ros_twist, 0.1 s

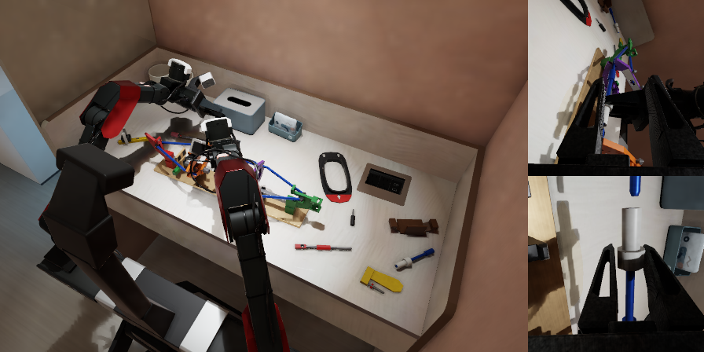R 412 61 93, 62 40 -67, 71 8 70, 19. L 488 139 165, 9 -99 -12, -45 -15 88, 30. Camera -192 -428 854, 57 35 -74, 52 -85 0

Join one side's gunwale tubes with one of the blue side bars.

right_twist: {linear: {x: 0.006, y: -0.015, z: 0.000}, angular: {x: 0.00, y: 0.00, z: 0.00}}
right_gripper: {position: 0.000}
left_twist: {linear: {x: 0.000, y: 0.000, z: 0.000}, angular: {x: 0.00, y: 0.00, z: 0.00}}
left_gripper: {position: 0.030}
